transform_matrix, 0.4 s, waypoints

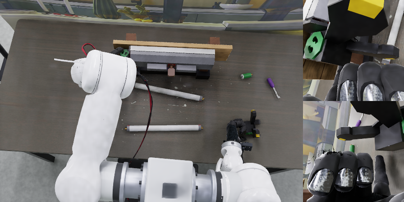R 304 -370 40, 24 -76 -60, -96 -28 -4, 63, tips -24 -116 208, -15 -193 202, 2 -128 109, 15 -127 98, 24 -125 89. L 506 183 235, 76 -65 -1, -1 0 -100, 60, tips -35 120 198, -23 194 194, -18 123 105, -6 123 92, 0 126 80. Camera -41 48 1253, 34 1 -94, 7 -100 1
right matrix: 0.138 -0.960 0.244 0.304 -0.587 -0.277 -0.760 -0.370 0.797 -0.038 -0.602 0.040; gripper: 0.063; thumb: -0.024 -0.116 0.208; index: -0.015 -0.193 0.202; middle: 0.002 -0.128 0.109; ring: 0.015 -0.127 0.098; little: 0.024 -0.125 0.089
left matrix: -0.649 -0.006 0.761 0.506 -0.761 0.002 -0.649 0.183 0.002 -1.000 -0.005 0.235; gripper: 0.060; thumb: -0.035 0.120 0.198; index: -0.023 0.194 0.194; middle: -0.018 0.123 0.105; ring: -0.006 0.123 0.092; little: 0.000 0.126 0.080

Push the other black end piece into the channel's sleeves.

right matrix: 0.137 -0.960 0.245 0.308 -0.587 -0.278 -0.760 -0.386 0.797 -0.040 -0.602 0.036; gripper: 0.064; index: -0.014 -0.193 0.202
left matrix: -0.648 -0.005 0.762 0.506 -0.762 0.003 -0.648 0.182 0.001 -1.000 -0.006 0.235; gripper: 0.062; ring: -0.006 0.123 0.093
